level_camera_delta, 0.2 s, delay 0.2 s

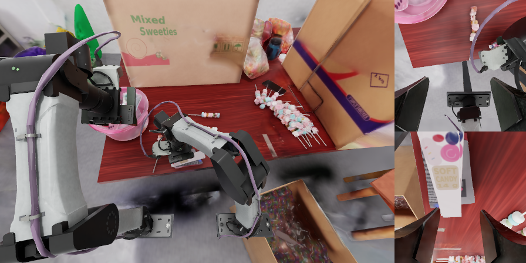R -34 635 283, -2 100 4, -29 -5 96, 55. L -232 386 271, 1 88 47, 100 0 -1, 87. Camera 700, 1 85 52, 100 -1 0

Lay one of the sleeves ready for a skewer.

R502507489495498498499
